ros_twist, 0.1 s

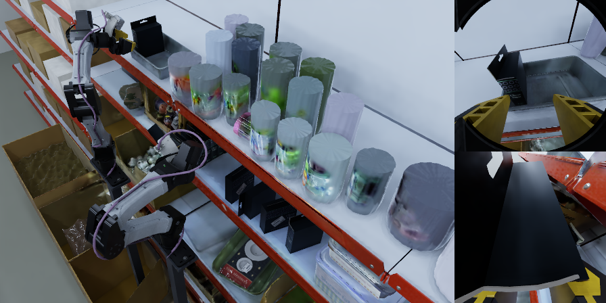R 144 -67 217, 32 89 -32, 89 -16 44, 30. L 258 390 432, 96 -4 -28, -7 -99 -10, 67. Camera -344 -961 1118, 47 58 -67, 77 -63 0

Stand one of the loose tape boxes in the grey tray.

right_twist: {linear: {x: 0.000, y: 0.000, z: 0.000}, angular: {x: 0.00, y: 0.00, z: 0.00}}
right_gripper: {position: 0.000}
left_twist: {linear: {x: -0.063, y: -0.261, z: -0.070}, angular: {x: 0.39, y: -0.04, z: -0.72}}
left_gripper: {position: 0.068}
